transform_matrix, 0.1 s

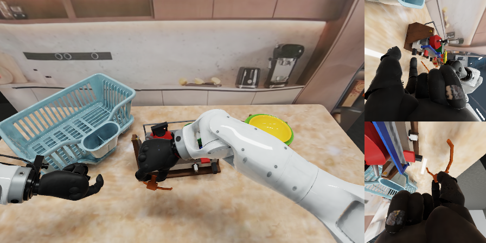R 361 81 176, -33 10 -94, -27 -96 -1, 12, tips 2 -140 181, -3 -158 180, -10 -140 106, 3 -137 95, 18 -130 87. L 374 262 177, 58 0 -82, 0 -100 0, 34, tips -9 133 183, -6 177 181, -15 141 92, 4 140 85, 17 139 82. Camera 92 -13 692, 70 2 -71, 2 -100 -1
right matrix: 0.905 -0.269 -0.330 0.361 -0.249 -0.963 0.102 0.081 -0.346 -0.010 -0.938 0.176; gripper: 0.012; thumb: 0.002 -0.140 0.181; index: -0.003 -0.158 0.180; middle: -0.010 -0.140 0.106; ring: 0.003 -0.137 0.095; little: 0.018 -0.130 0.087
left matrix: 0.816 0.005 0.579 0.374 0.006 -1.000 0.000 0.262 0.579 0.004 -0.816 0.177; gripper: 0.034; thumb: -0.009 0.133 0.183; index: -0.006 0.177 0.181; middle: -0.015 0.141 0.092; ring: 0.004 0.140 0.085; little: 0.017 0.139 0.082

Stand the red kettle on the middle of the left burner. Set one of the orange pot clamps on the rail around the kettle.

right matrix: 0.960 -0.205 -0.191 0.372 -0.193 -0.978 0.082 0.074 -0.204 -0.042 -0.978 0.194; gripper: 0.000
left matrix: 0.816 0.009 0.577 0.373 0.009 -1.000 0.003 0.264 0.577 0.003 -0.816 0.177; gripper: 0.038; thumb: -0.008 0.133 0.182; index: -0.005 0.176 0.180
